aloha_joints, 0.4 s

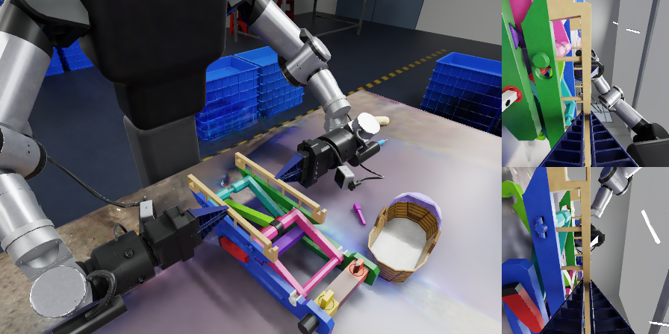R joints -38 -44 45 -50 -157 82 59, 362 -92 126, -4 100 -1, 2 1 100, 9. L joints -37 41 -42 -54 153 78 119, 362 59 125, 4 -100 -1, 1 -1 100, 9. Camera 720 -321 550, -61 51 -60, 64 77 0
[-0.640, 0.719, -0.734, -0.944, 2.672, 1.360, 2.072, 0.08, -0.659, -0.760, 0.790, -0.877, -2.743, 1.438, 1.024, 0.09]

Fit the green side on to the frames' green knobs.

[-0.629, 0.726, -0.733, -0.963, 2.673, 1.352, 2.071, 0.00, -0.659, -0.760, 0.790, -0.877, -2.743, 1.438, 1.024, 0.00]
